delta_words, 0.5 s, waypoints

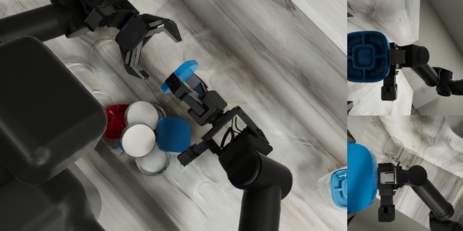R 8 995 257, -66 2 75, -37 -88 -30, 89. L -15 996 280, 68 0 -73, -63 51 -58, 107. Camera 1201, 0 99 17, 100 0 0

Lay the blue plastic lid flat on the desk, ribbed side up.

R up 1 away 3 tipaway 2 ccw 2 close 14 L right 3 near 4 tipleft 1
